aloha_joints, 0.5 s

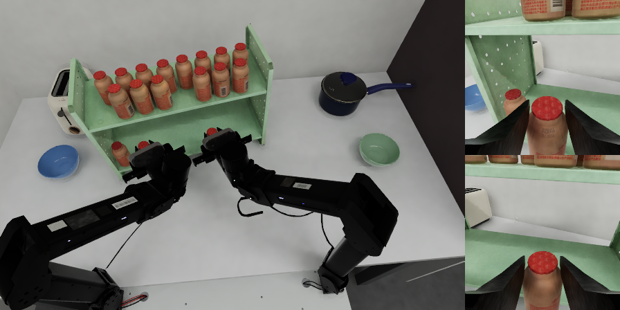R joints 47 91 53 28 27 1, 384 -5 191, 92 35 -18, 36 -93 2, 37. L joints -46 82 47 9 -74 -23, 348 183 203, 86 49 -14, 49 -87 -5, 36. Camera -118 -33 843, 54 -3 -84, -9 -100 -2
[-0.799, 1.435, 0.824, 0.163, -1.291, -0.398, 0.41, 0.826, 1.580, 0.931, 0.497, 0.467, 0.020, 0.42]

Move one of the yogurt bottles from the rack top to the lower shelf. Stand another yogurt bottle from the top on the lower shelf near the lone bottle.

[-0.603, 1.682, 0.829, 0.573, -1.188, -0.264, 0.26, 0.740, 1.864, 1.081, 0.688, 0.333, 0.003, 0.26]
